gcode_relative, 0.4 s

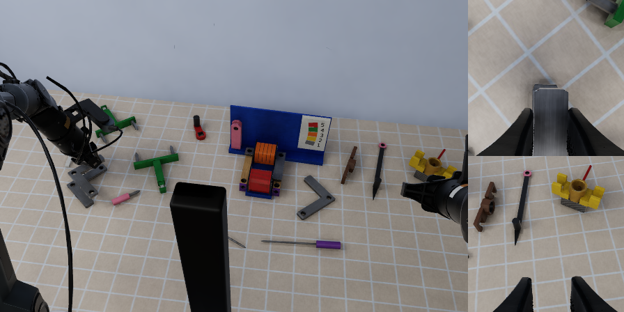R 286 -313 207, 72 -6 -69, -9 -100 0, 26. L 399 350 50, 25 -21 -95, -61 -79 1, 20. Camera -191 -49 766, 67 10 -74, 15 -99 0

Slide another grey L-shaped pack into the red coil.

T1 G91 G1 X0.0 Y0.0 Z0.0 A0.0 B0.0 C0.0 S24.9
T2 G91 G1 X38.9 Y-90.8 Z26.6 A2.6 B2.9 C14.7 S6.8
